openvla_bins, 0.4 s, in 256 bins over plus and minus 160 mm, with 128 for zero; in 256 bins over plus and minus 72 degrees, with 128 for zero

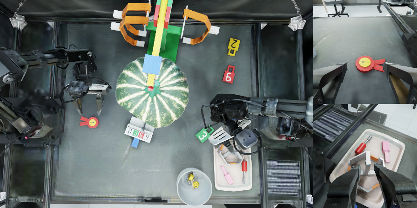R 290 165 744, 44 78 44, -85 52 -7, 22. L -259 32 803, -5 94 35, -100 -5 1, 62. Camera 853, 0 -9 -100

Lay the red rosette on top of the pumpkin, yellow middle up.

128 128 128 128 128 128 94 125 145 142 128 128 132 255
